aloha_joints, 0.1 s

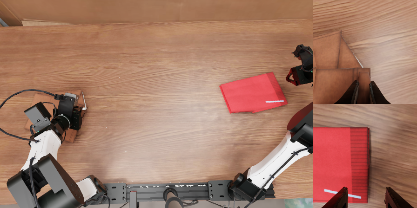R joints -36 129 117 -71 -12 -48, 405 -501 115, 24 7 -97, 24 -97 -1, 36. L joints 32 84 34 -9 33 39, 312 338 67, 66 -23 -72, -29 -96 4, 12. Camera 35 36 906, 33 0 -94, -2 -100 0
[0.565, 1.471, 0.597, -0.154, 0.577, 0.686, 0.13, -0.630, 2.245, 2.045, -1.247, -0.217, -0.843, 0.39]

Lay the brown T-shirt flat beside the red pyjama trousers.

[0.578, 1.443, 0.606, -0.152, 0.592, 0.705, 0.00, -0.630, 2.245, 2.045, -1.247, -0.217, -0.843, 0.40]
